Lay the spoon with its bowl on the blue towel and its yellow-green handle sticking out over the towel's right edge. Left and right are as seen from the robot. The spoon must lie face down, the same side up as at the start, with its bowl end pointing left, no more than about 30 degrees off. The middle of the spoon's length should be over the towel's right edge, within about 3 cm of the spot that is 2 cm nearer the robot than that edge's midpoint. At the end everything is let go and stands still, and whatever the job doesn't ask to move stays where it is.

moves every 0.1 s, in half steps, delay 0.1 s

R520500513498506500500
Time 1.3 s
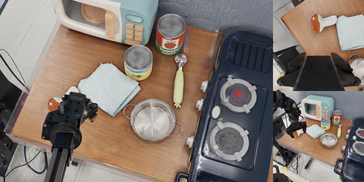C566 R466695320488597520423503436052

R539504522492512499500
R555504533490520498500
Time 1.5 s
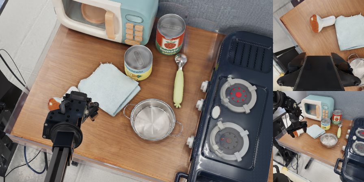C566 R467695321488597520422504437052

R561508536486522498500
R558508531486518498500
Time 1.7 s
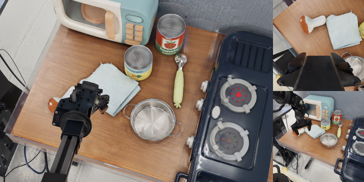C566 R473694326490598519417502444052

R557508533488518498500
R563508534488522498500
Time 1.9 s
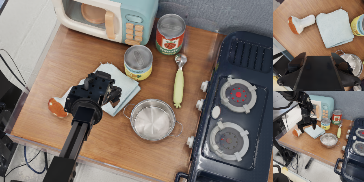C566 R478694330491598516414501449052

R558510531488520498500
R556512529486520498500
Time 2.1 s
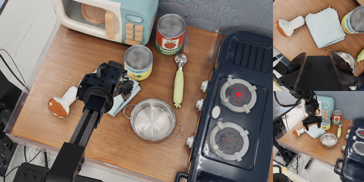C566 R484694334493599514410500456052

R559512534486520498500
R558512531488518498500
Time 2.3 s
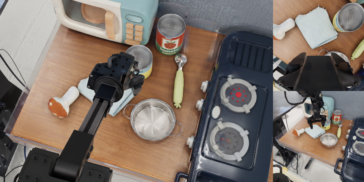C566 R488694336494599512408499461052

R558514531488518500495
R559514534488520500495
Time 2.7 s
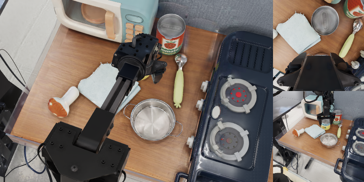C566 R501695345495600507403497476049

R559520534488520498500
R554522529488518498500
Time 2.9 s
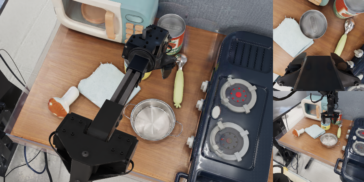C566 R506695349496600504401497483049

R554528529486518500500
R552532529486518500500
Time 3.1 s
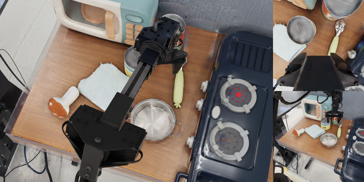C566 R510696352497600503401497488049

R549532526488516498500
R532526513492510499500
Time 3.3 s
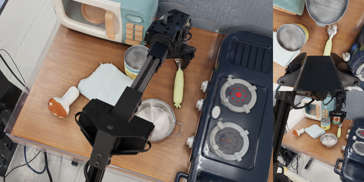C566 R516698356497600499400497496049

R521530505492510499500
R516534503492510501500
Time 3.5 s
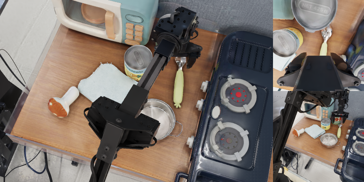C566 R519700358497600498400497500049

R516534501492508501500
R512532498492506499500
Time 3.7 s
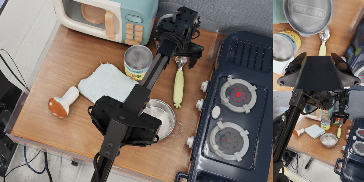C566 R520702359497600497400497504049

R511524498494506499500
R509520497494506499500
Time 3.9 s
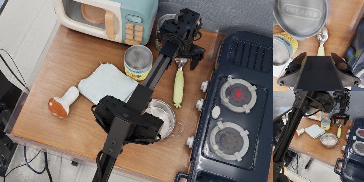C566 R521705360497600496400497506049

R511522498494504501500
R511522498494504499500
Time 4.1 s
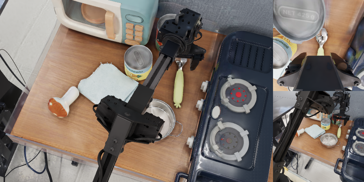C566 R522706360497600495400497508049

R511522496492506499500
R507518495494504501500
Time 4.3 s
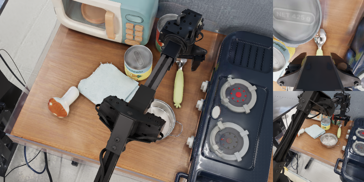C566 R522707361497600494400497509049

R505514495
R503510492
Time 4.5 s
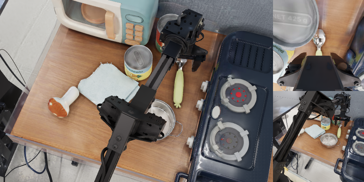C566 R523708361497600494401497510049

R503506494
R501506494
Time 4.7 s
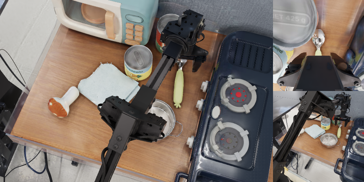C566 R523708361497600494401497511049

R501506494
R501506496
R501506496
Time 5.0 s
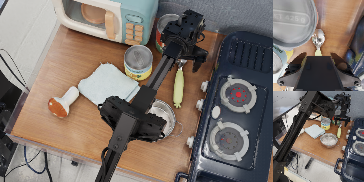C566 R523708360496600493401497511049

hold
hold
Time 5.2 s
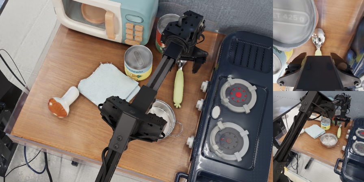C566 R523709360496600493401497511049

hold
R498508498
R498518498
R498524498
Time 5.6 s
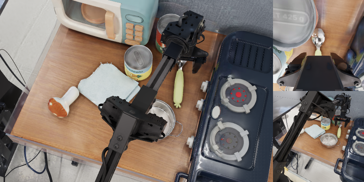C566 R523709360496600493401497511049

R497528495
R497528493
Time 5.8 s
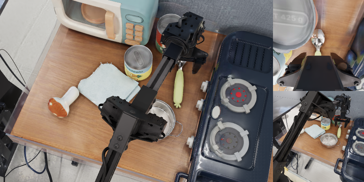C566 R523710360496600493401497511049

R497522495498498502500
R498518498
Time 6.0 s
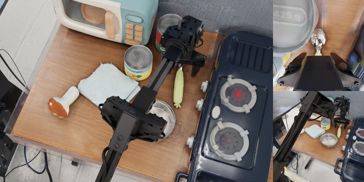C566 R523713360496600493401497511049

R496520497
R498520498
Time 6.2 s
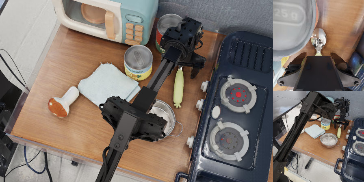C566 R523714359496600492401497511049

R496516497500498502500
R498510500500498502460
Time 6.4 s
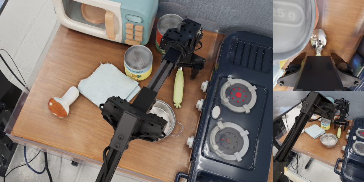C566 R523715359496600492401497511049

R498506500500500502460
R498506500500500502465
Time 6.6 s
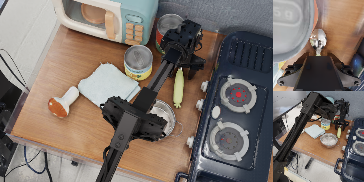C566 R523716359496600492401497511027

R496506501500500500483
R496506501500500500484
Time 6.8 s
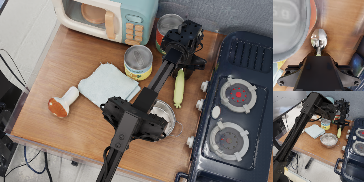C566 R523716359496600492401497511017

R496504501502500502484
R496504499
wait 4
R499480496500492502490
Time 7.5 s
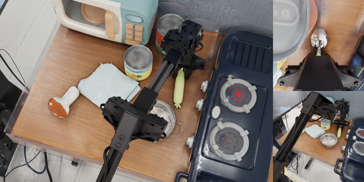C566 R523716359496600492401497511017

R499458494502484502490
R491446493501476504490
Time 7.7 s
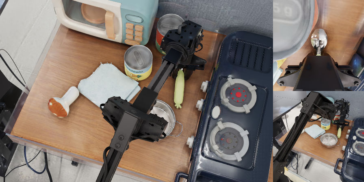C566 R523716359496600491400496507017

R483442493503470505490
R478440497505466505490
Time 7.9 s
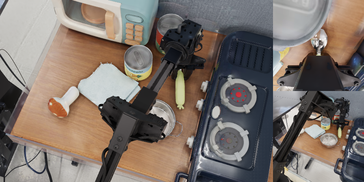C566 R522713357495599491400495498017

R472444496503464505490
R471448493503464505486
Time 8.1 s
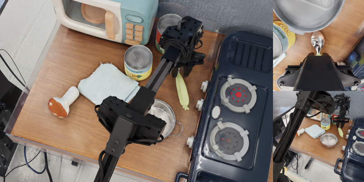C566 R521708356494599492401493486008

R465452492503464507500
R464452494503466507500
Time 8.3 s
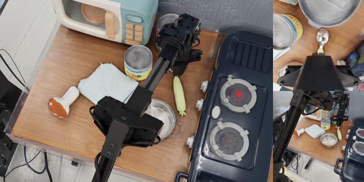C566 R519704356494599492404492473000

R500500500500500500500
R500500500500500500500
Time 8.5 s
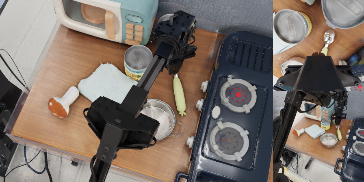C566 R516701355493599492407491465000

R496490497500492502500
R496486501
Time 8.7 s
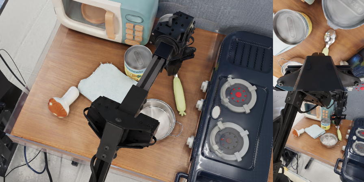C566 R516703355492599490407490465000

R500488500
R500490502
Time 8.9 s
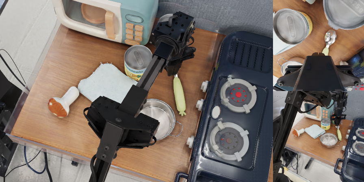C566 R516703355492599490407490464000

R509488491499506496526
R519488483493512491526
R526496476490518484539
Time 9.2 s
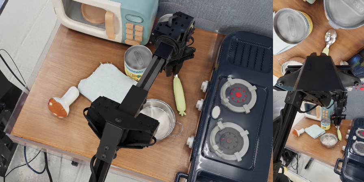C566 R516703355492599490407489464007

R527502472489520482525
R522502477490514488514
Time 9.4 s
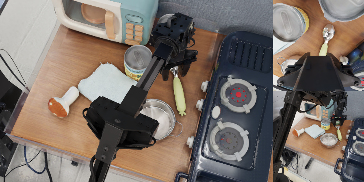C566 R518703352497599486404493471037

R516506486493510491500
R510510489493510491500
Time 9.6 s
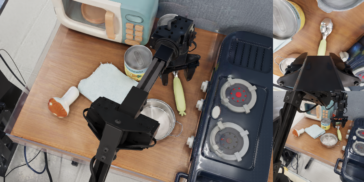C566 R519704350500599483403496476044

R506512491493508493500
R505512495495506493500
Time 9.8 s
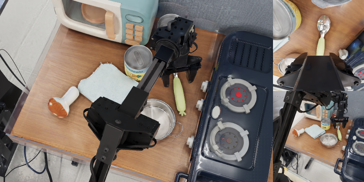C566 R520704349502598482402498479044

R505512495495506493500
R503514494495506495500
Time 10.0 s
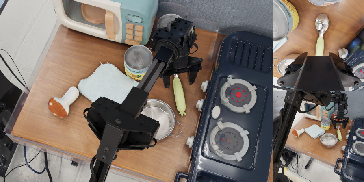C566 R520705349503598481402499482044

R503514494495506495500
R503508494495504495500
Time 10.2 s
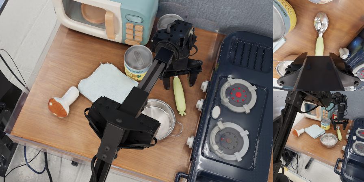C566 R521707348503598479401500484044

R503504496
hold
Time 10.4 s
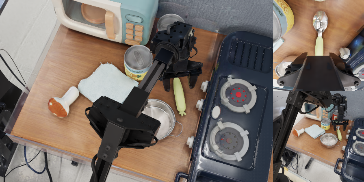C566 R521707348504597478401501486044

hold
hold
hold
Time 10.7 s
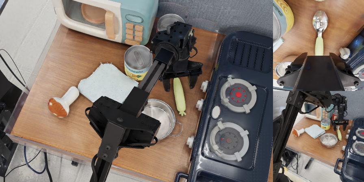C566 R521708348504597478401501486044

hold
hold
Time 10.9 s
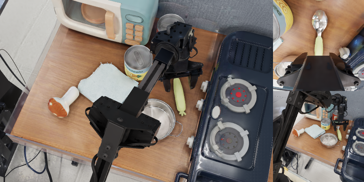C566 R521708347505597477401501486044

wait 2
R502500500504500501500
R502502498506500503500
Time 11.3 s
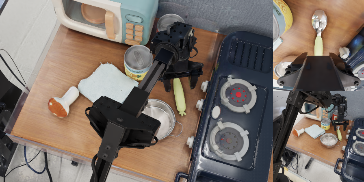C566 R521708347505597477401502486044

R503510496508500503500
R501518496508500501500
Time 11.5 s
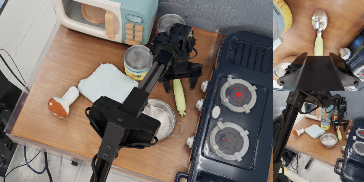C566 R521709347505597478401502485044

R501514494
R501510496
